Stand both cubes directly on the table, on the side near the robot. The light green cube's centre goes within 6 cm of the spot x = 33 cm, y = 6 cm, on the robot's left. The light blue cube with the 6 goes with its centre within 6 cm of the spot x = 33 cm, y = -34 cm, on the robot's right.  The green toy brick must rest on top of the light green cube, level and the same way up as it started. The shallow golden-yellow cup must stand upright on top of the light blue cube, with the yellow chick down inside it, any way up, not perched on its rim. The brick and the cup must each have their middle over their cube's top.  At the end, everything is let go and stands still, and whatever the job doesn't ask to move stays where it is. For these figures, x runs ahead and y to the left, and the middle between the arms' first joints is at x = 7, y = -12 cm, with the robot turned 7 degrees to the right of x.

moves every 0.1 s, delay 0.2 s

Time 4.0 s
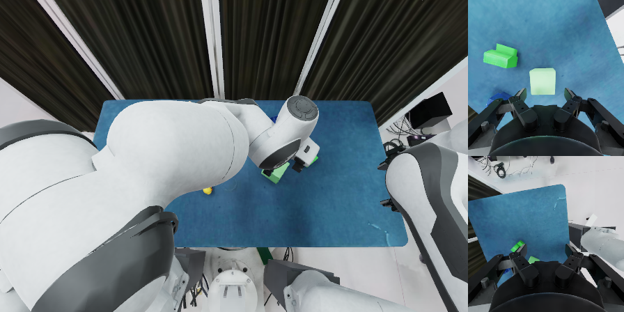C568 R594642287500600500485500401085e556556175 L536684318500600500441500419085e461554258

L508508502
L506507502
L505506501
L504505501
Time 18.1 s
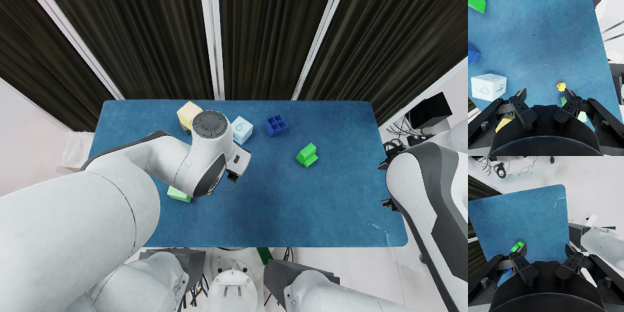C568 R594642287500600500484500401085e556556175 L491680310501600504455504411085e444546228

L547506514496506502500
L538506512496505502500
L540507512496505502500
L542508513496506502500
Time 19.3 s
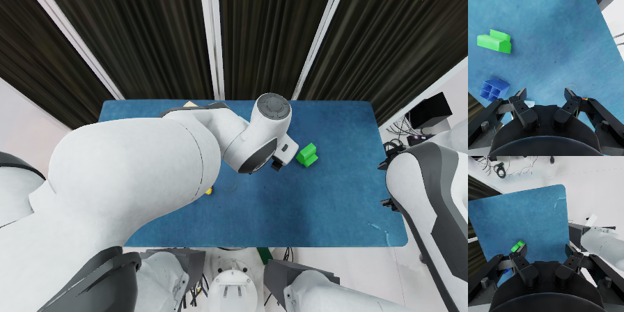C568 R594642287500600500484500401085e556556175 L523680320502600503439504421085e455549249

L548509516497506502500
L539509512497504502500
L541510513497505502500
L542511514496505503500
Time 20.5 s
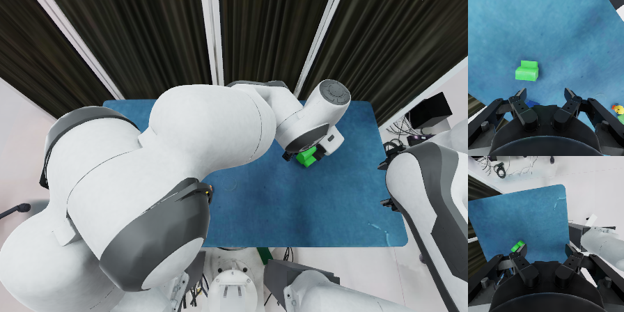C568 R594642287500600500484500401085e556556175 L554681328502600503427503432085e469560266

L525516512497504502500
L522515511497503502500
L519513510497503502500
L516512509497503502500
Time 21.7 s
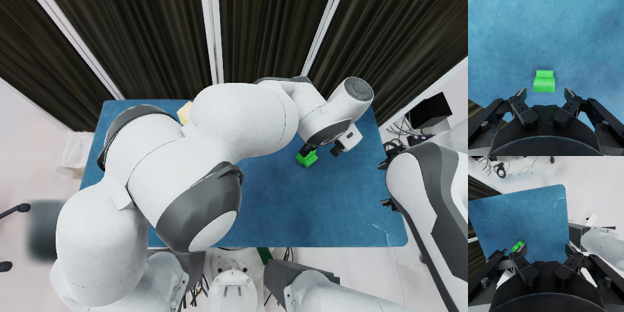C568 R594642287500600500484500401085e556556175 L570685333502600502422502438085e478571274

L501507504498501502500
L501507504498501502500
L501507504
L502506503
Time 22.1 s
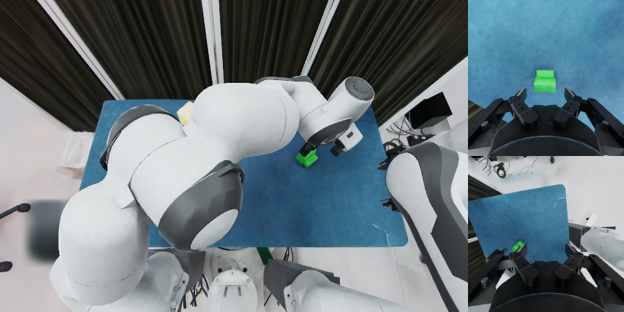C568 R594642287500600500484500401085e556556175 L570685333501600502422502438085e478571275

L502504501
hold
hold
L500497498
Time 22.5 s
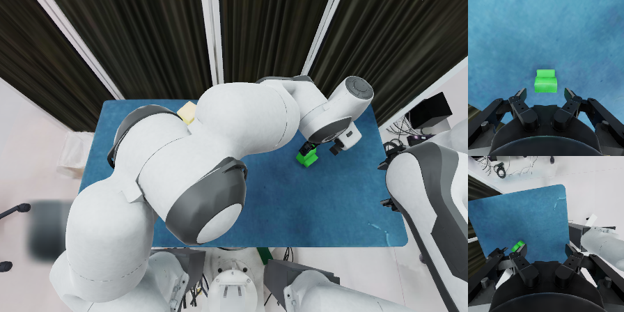C568 R594642287500600500484500401085e556556175 L570688334500600500421500439085e480574276

L499497498
L498498499
L497498499
L497498500
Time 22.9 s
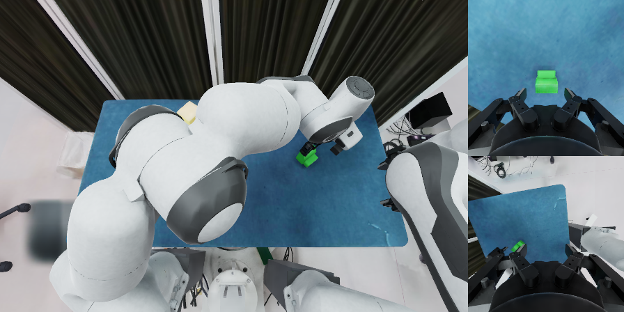C568 R594642287500600500484500401085e556556175 L571688334500600500421500439085e480574276

L497498500
L497498499
L498498499
L498498498
L498499498
L498499498
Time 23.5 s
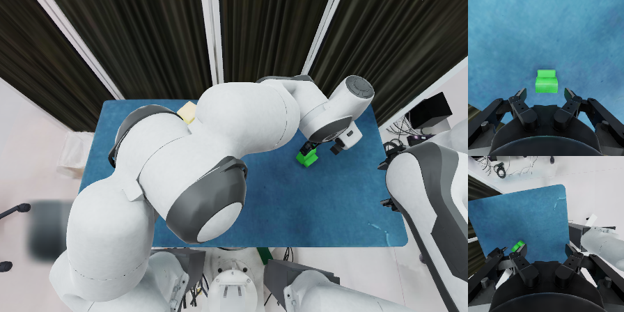C568 R594642287500600500484500401085e556556175 L571688334500600500421500439085e480574277

L498500499
hold
hold
hold
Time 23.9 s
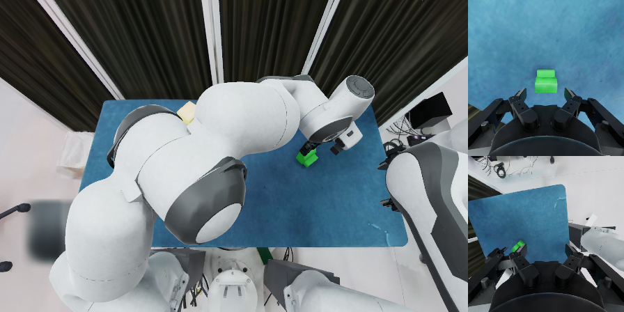C568 R594642287500600500484500401085e556556175 L571687334500600500421500439085e479574276

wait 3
L500512500
L499522499
L499528499
L502531501
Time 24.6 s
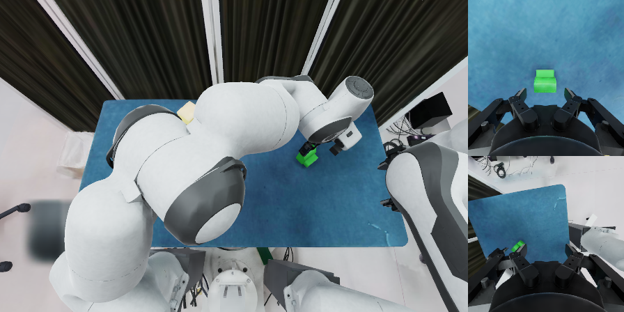C568 R594642287500600500485500401085e556556175 L570688333499600500421499439085e479574276

L504530504
L505527505
L506523506
L507520506
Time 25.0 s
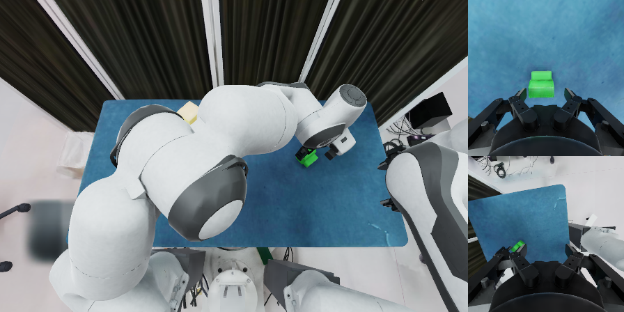C568 R594642287500600500484500401085e556556175 L568693332499600499420498440085e480575277

L507518506
L507517505
L507517505
L507516505
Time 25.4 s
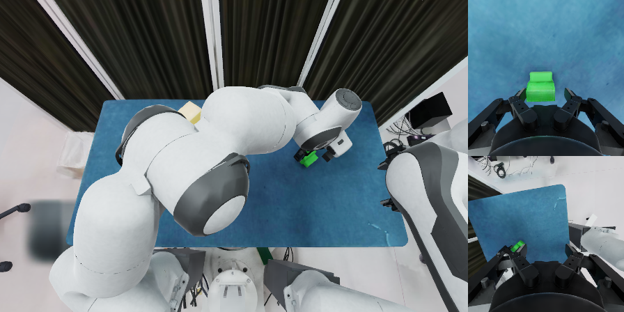C568 R594642287500600500484500401085e556556175 L568698332499600499420498440085e481577279

L507514506
L507511506
L507509506
L508508506
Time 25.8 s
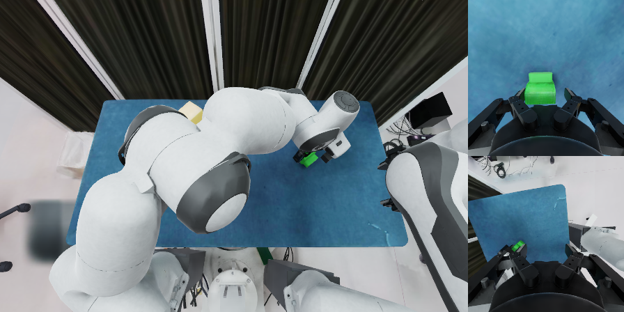C568 R594642287500600500484500401085e556556175 L568700332499600498420498440085e481578279

L508508505
L508508505
L507507505
L506505504
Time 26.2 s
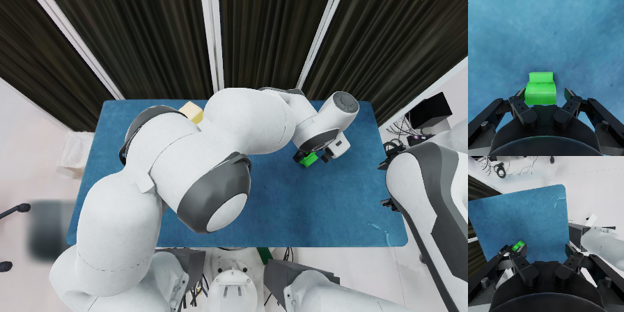C568 R594642287500600500484500401085e556556175 L568701332499600499420499439085e481578280

L504503503
L503501503
L501499502
hold
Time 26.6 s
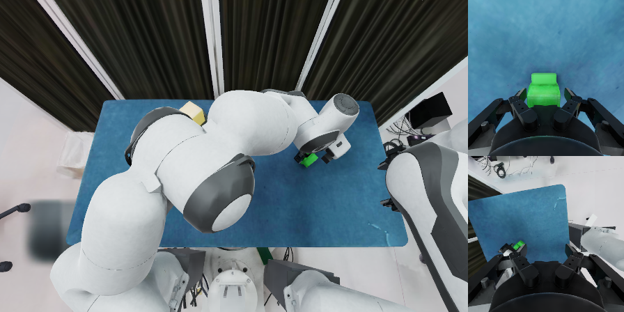C568 R594642287500600500484500401085e556556175 L570703333500600500421500439085e483580280

L499498500
L498499499
L498499498
L498499498
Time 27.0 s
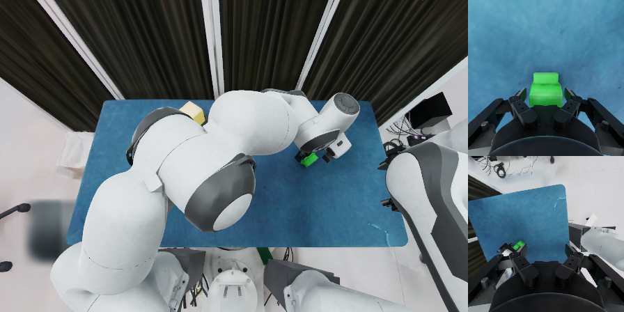C568 R594642287500600500484500401085e556556175 L570703334500600500421500438085e483580280

L498499498
L498499498
L498499498
L498499498499500500460
L498499498499500500460
L498499498499500500460
L498499498499500500460
L498499498499500500460
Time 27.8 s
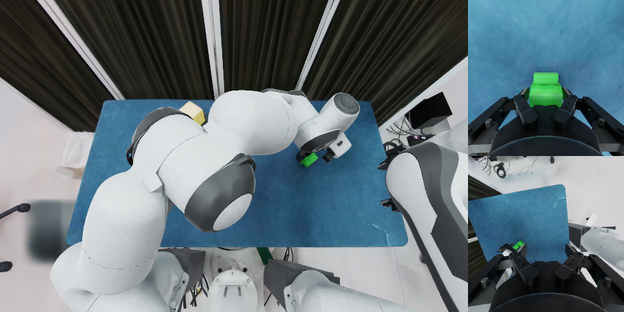C568 R594642287500600500484500401085e556556175 L570703334500600500421500438073e483580280

L498499498499500500460
L498475498499500500460
L498451498499500500460
L499452499
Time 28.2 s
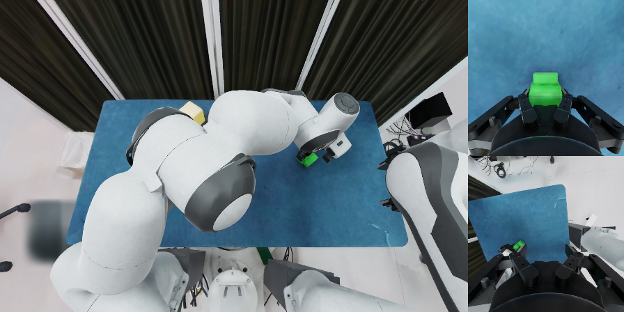C568 R594642287500600500484500401085e556556175 L570702334500600500421500438060e483579280

L499461499
L499479498
L499494496
L499502496
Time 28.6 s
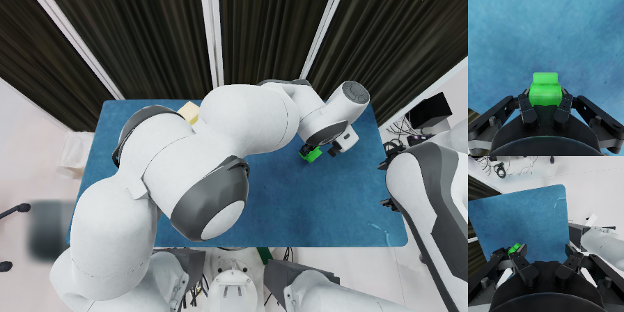C568 R594642287500600500484500401085e556556175 L570691334500600501422500438060e480575277

L500502497
hold
L503499500
L503499501
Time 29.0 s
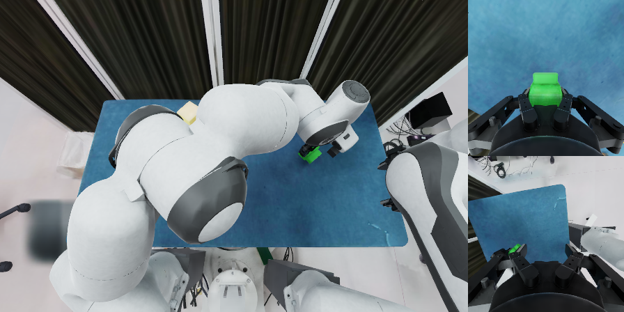C568 R594642287500600500484500401085e556556175 L569690333499600500422499438060e480574277

L503499501
L502499501
L502499502
L502499502
L502499502
L502499502
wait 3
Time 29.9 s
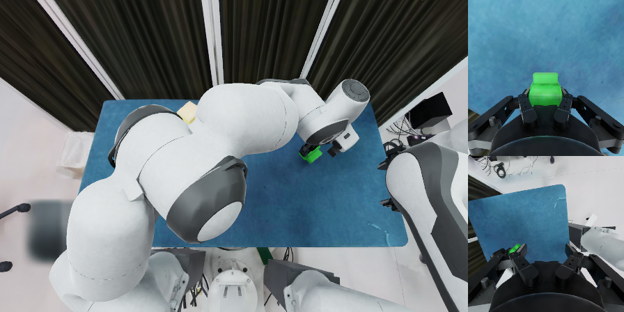C568 R594642287500600500484500401085e556556175 L570690333500600499421500438060e479574277

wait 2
L487496496
L473490493
L461485489
L450482485
L444482482
L441484479
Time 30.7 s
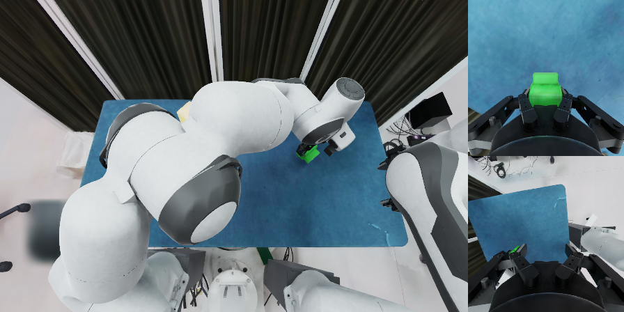C568 R594642287500600500484500401085e556556175 L566689333501600499421500438060e477571276

L454488481
L454490480
L454491480
L449491479
